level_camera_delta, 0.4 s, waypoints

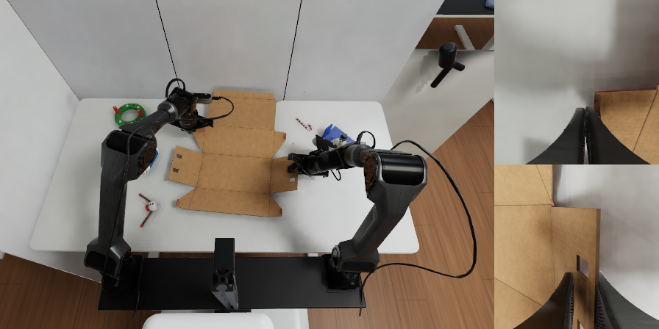R 164 879 457, -57 80 20, 80 59 -8, 12. L -190 878 614, -8 97 21, 100 8 -2, 0. Camera 933, 1 88 48, 100 -1 0

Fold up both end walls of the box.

R484480505502501496488 L500500500500500500501
